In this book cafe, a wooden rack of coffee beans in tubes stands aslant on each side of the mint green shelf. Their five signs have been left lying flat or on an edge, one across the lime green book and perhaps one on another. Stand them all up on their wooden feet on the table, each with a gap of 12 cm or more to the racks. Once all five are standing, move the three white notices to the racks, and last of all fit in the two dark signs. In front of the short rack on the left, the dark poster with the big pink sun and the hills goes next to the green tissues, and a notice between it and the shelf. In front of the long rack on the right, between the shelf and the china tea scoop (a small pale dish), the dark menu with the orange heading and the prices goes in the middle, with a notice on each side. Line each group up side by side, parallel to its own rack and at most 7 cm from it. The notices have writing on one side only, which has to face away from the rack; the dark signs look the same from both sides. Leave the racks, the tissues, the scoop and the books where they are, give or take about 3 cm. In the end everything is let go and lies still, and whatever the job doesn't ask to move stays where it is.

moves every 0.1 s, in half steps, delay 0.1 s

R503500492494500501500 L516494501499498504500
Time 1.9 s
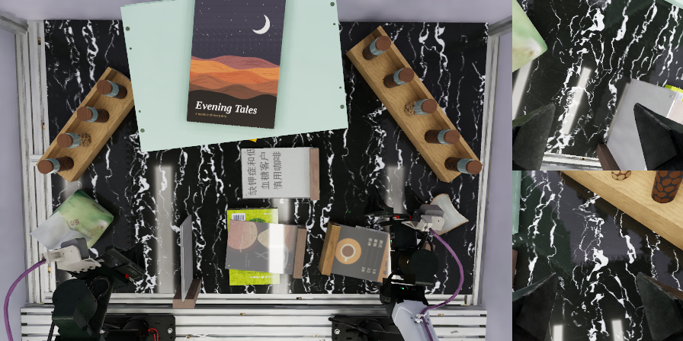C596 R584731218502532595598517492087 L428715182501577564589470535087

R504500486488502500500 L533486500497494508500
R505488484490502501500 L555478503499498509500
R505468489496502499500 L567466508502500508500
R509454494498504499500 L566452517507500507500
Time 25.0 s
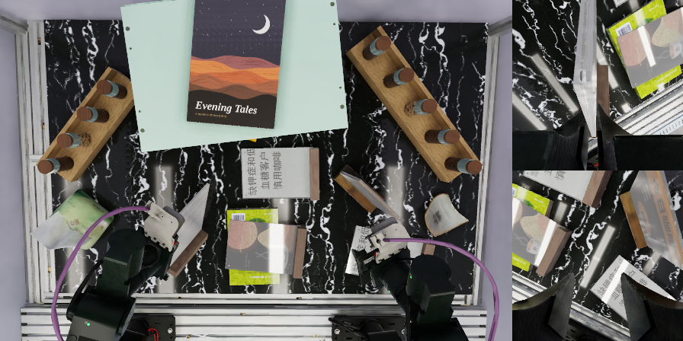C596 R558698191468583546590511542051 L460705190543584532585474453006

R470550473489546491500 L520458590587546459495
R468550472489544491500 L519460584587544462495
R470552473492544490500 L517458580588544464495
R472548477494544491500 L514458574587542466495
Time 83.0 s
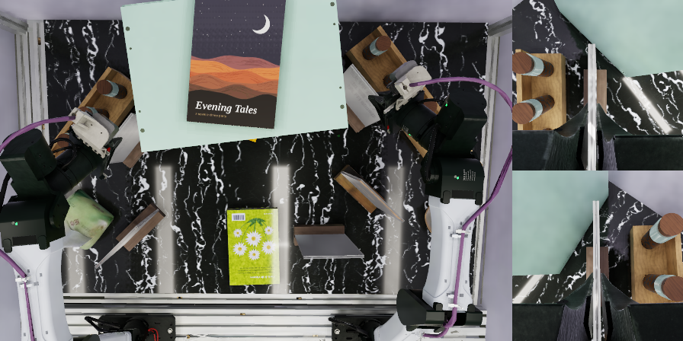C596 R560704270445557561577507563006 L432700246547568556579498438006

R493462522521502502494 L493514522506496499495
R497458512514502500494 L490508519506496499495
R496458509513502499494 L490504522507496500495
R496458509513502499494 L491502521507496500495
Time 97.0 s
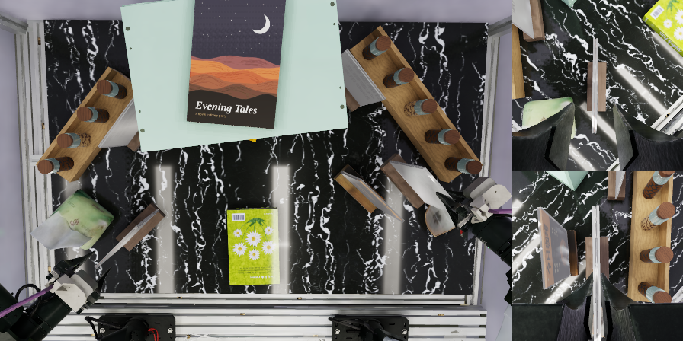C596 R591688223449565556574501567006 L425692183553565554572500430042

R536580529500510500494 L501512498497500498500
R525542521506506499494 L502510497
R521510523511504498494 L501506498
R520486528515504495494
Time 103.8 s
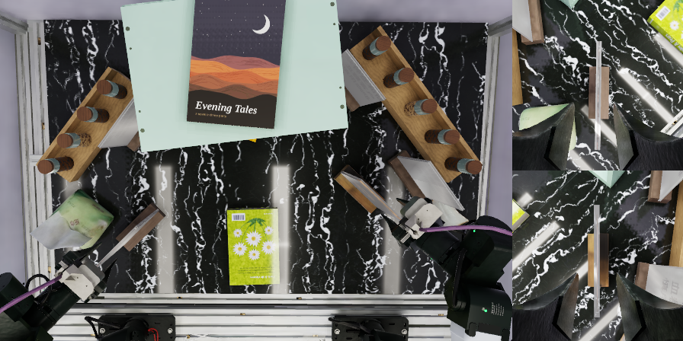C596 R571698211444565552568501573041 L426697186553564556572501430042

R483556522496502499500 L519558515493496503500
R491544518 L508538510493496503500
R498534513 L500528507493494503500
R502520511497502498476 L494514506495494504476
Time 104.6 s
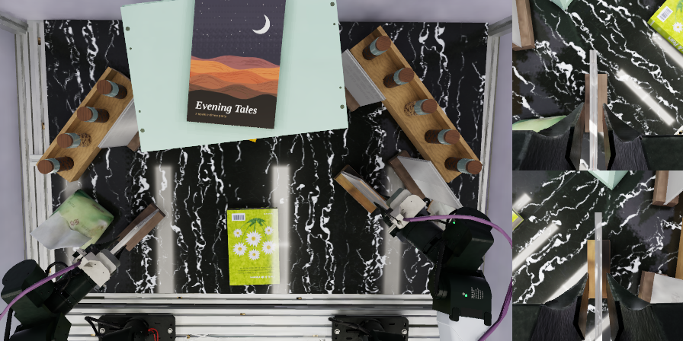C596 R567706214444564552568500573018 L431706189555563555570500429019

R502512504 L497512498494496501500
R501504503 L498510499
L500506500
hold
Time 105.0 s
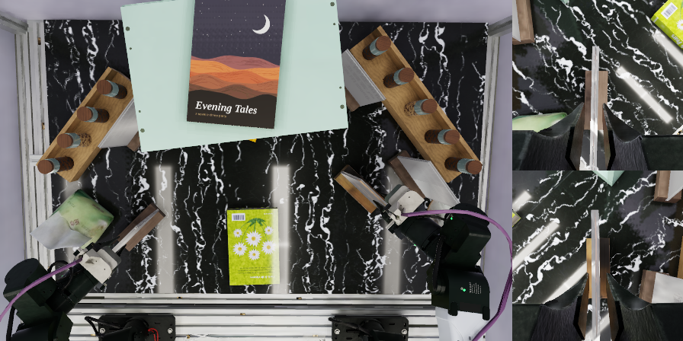C596 R568708215444566551568501573018 L430707189553565554572499431019

hold
hold
hold
R500498500502500501482 L501500498500502500482
R500498500502500501482 L501500498500502500482
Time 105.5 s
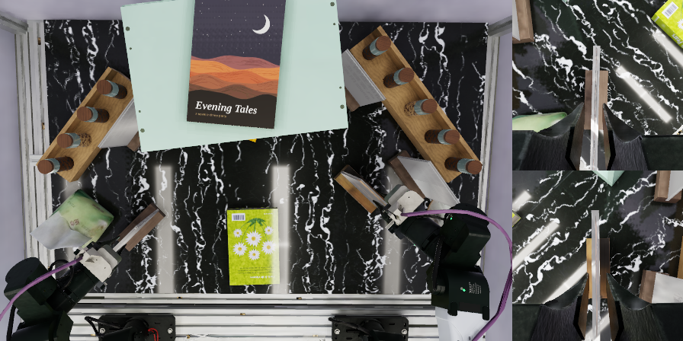C596 R568708215444566551568501573014 L430708189553566554572499431015

R499498502502498501489 L503500499500502500490
R498498499499498502493 L500500500500502500495
R496506488493498503493 L505504489494500498495
R495512475486498503493 L508508477488500497495
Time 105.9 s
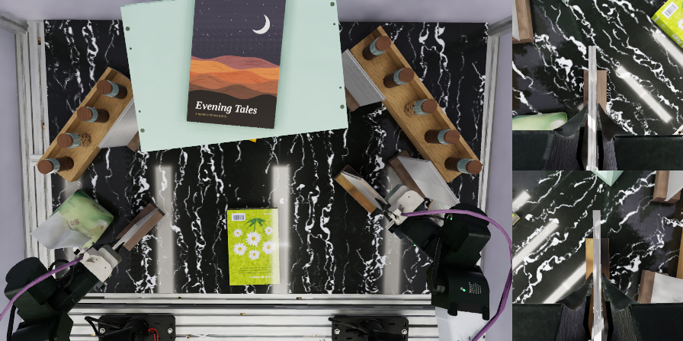C596 R568708215445566551569501573007 L430708189553566554572499431006

R500480486489502502493 L503474495493494496495
R502448497493506503493 L498438513499488494495
R502434530496512502493 L511422545500488493495
R503422569502516501493 L526408581505490492495
R500434603507516500493 L520422611510494495495
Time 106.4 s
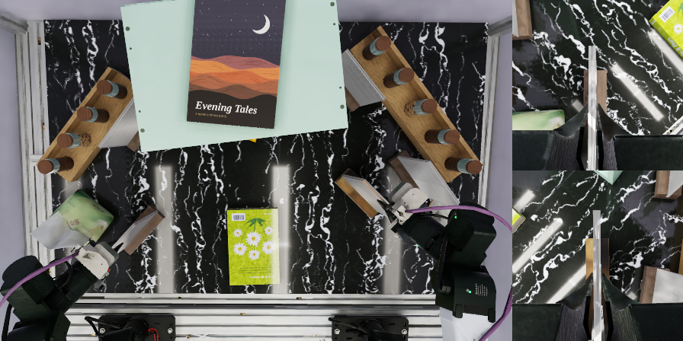C596 R568705215445568549570505571007 L430705189552567553574495433006

R497452618504518501493 L507442624511494498495
R497470618507516500493 L460458627517488504495
R498474620512514500493 L428462625521484509495
R500492588510512499493 L421472592521482509495
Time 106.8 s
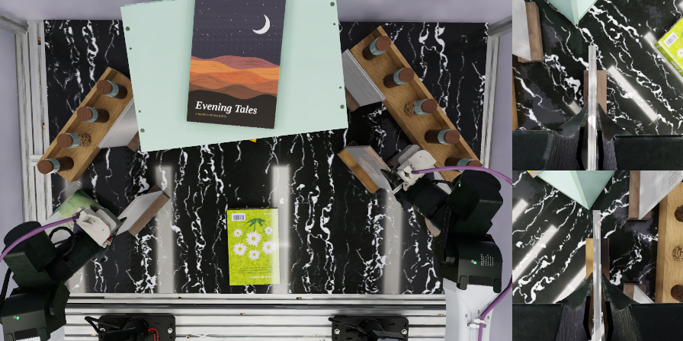C596 R567700233449568554575504566007 L432702206553568550574491434006

R504504563507508500493 L422482561516482508495
R503496535510506499493 L448478535516490508495
R504482524510504499493 L471470526516496505495
R502468523514502500493 L485466523517500504495
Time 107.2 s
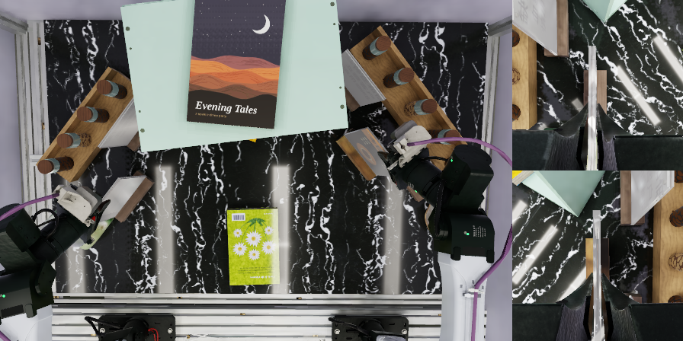C596 R567705240452569553578506563007 L424705212547569554580492440006

R501464520514502500493 L486462525518500505495
R500466519514500500493 L486462525518500505495
R501466517514500500493 L486462525518500505495
R501468517513500499493 L487464523517500504495
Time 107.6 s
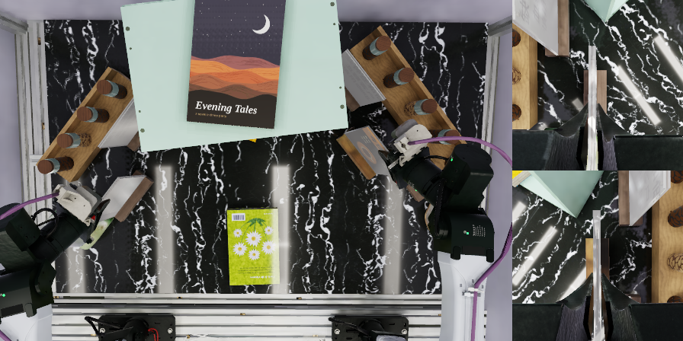C596 R568705241452569554578505562007 L423705213547569555580493440006

R501470513512500500493 L489466517515500503495
R499472509509500501493 L494474513511500502495
R499480504506500499493 L499484504506502502495
R500486500 L506490499
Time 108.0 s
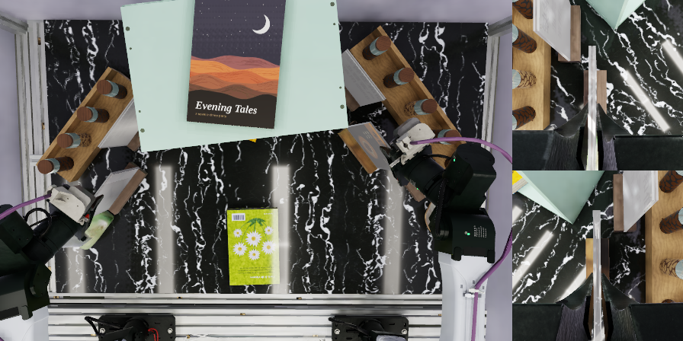C596 R568703243452567557578503562007 L421702215545567559580498440006

R499488497 L505494496
R499494494 L505496496
R499496494 L505496496
R499498494 L505496496
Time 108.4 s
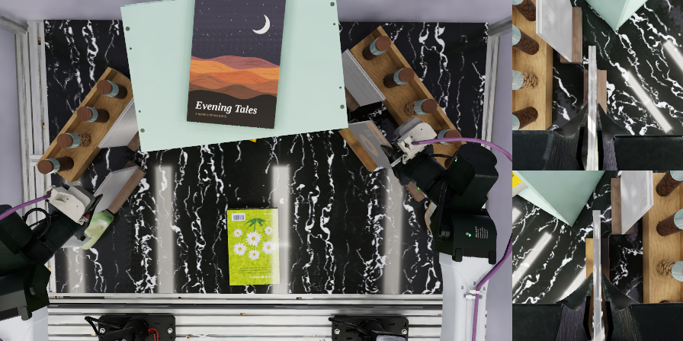C596 R568702244452566558578502562007 L421701216545567559580499440006

R499498494 L505496496
R501498496 L505496496
R502498494 L505496496
R501498496 L505498496
R501498496 L505500496
L504502498
hold
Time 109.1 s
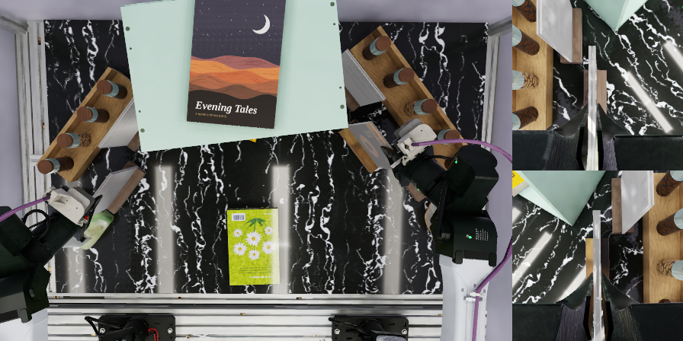C596 R568701243452566558578502562007 L421701215545566560580499440006

hold
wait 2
R517510511500498500493 L483508511501502498495
R530516520499496502493 L466512523501504498495
R547520533 L450518536
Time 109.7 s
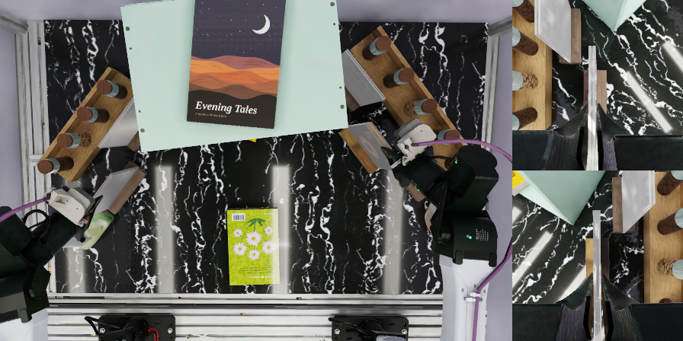C596 R568701243452566558578502562007 L421700215546566559580499440006

R558534547 L433530547497500501495
R558550547496498502493 L437542542494498501495
R546560540491498503493 L449544534491498499495
R522554521491496503493 L470532521494498498495
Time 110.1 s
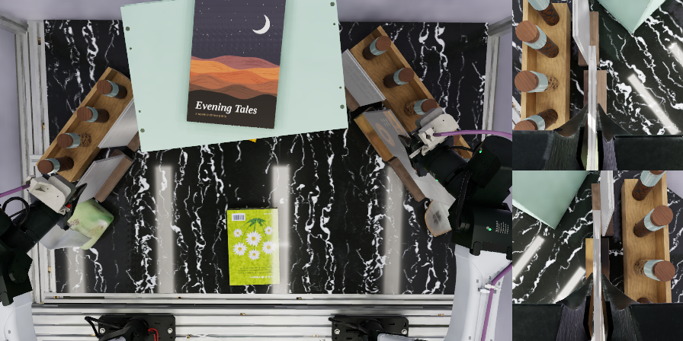C596 R575698249454564561579498561007 L413700222546565561580501439006

R507538514494494506493 L482522512
R498530511498492506493 L490520508
R498530511499492504493 L490520508499500497495
R498538511499494504493 L490528508
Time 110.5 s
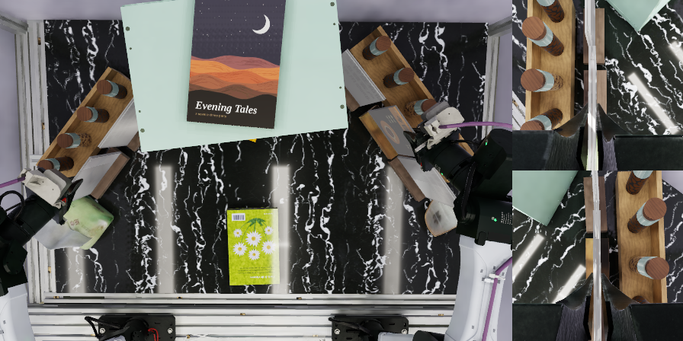C596 R579701251455566561580499560007 L410702224545565561580501440006

R498546511499494504493 L490536508
R498556506497494505493 L491546503497500498495
R497562501494494506493 L493554500492498497495
R496554502494494506535 L493556496491498496537
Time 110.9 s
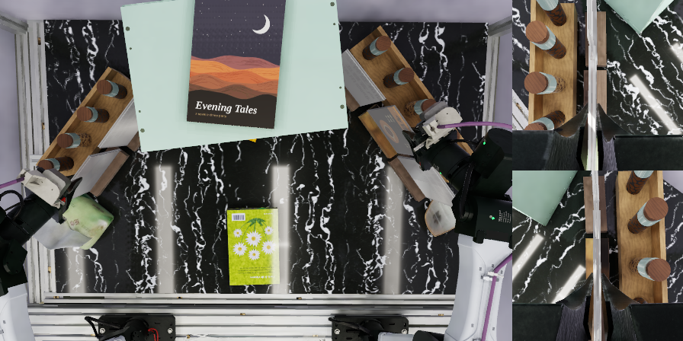C596 R579703251455566560580499560007 L410702224545564562579502439006

R497544505497494505535 L493552496491498496537
R495542497494494506531 L500552486486500496531
R495552482484492506500 L504562469478500493500
R502534468481494507500 L497542457476500494500
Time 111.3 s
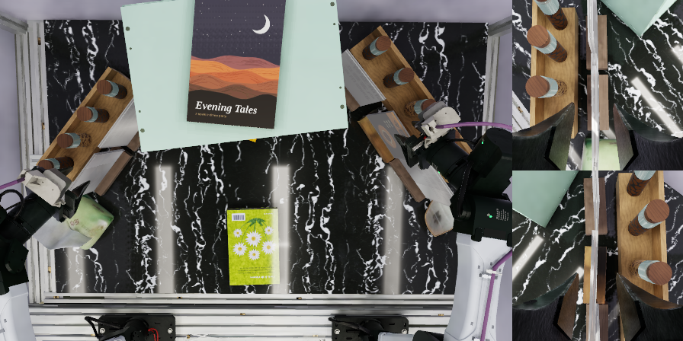C596 R579704252454565561579498561041 L411702225546563563579503439042

R511514457481494507500 L488520445476500494500
R517492449481494507500 L482498436474500492500
R521472442482494505500 L479474434478500493500
R529444445491496503500 L474450438486498496500
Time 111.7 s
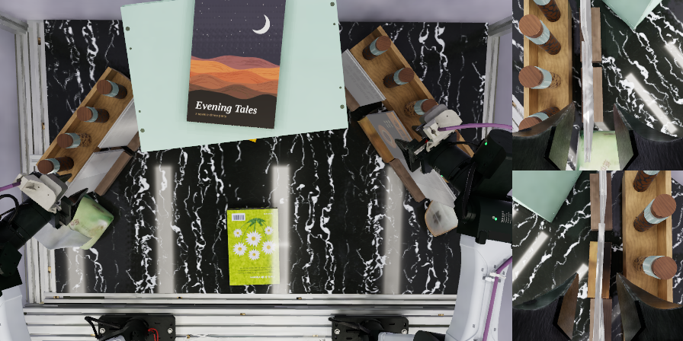C596 R579702249453566558578501562041 L409700221548564560578499438042

R532424447498496503500 L471438438489498498500
R524432437501498503500 L477442430493496500500
R517450427501498503500 L486452424494496501500
R497500414490496505540 L511492414489496498540
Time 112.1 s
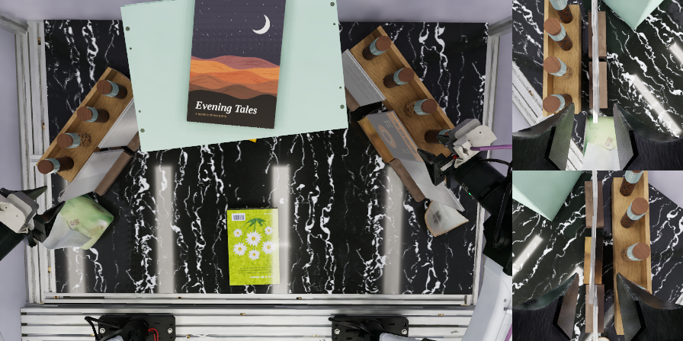C596 R585685244455563563579496561041 L404686216546563563579503439042

R483542410481496507540 L527522415484498495540
R484566437477496509534 L524544437481498492534
R490568465478496507507 L514556457478498490507
R497554491484496506505 L500556478478498490500
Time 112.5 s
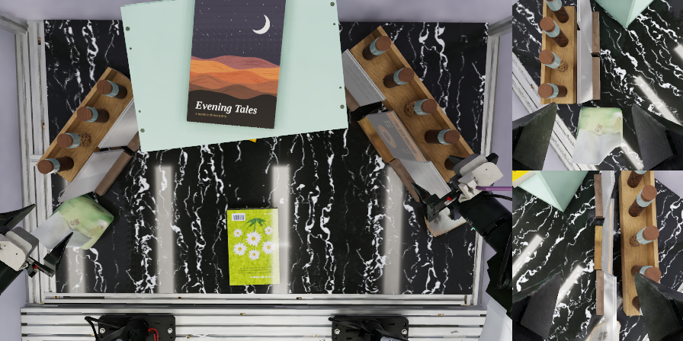C596 R584682232455563563579496561083 L407680206544561565579508439085

R499550494484496506500 L498558484478498490500
R499550494486496507500 L498556484477498492500
R499550494486496507500 L497556483477496492500
R499550494485496505500 L496552488479496491500
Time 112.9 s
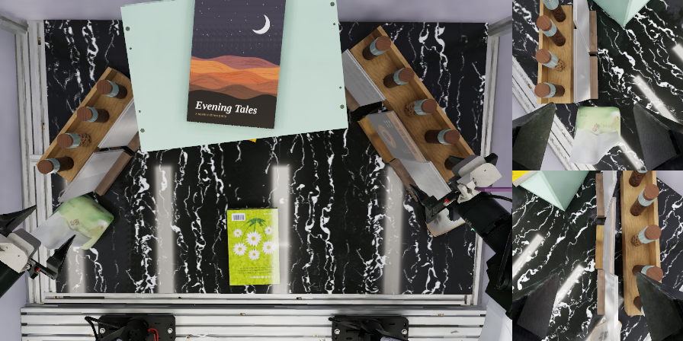C596 R584682232455563563579496561085 L407680205545562565579507439087

R498542499488498504500 L494540491484496495500
R500530500491498503500 L493524496491498499500
R499520497493500503500 L494506498
R499506497 L496498499
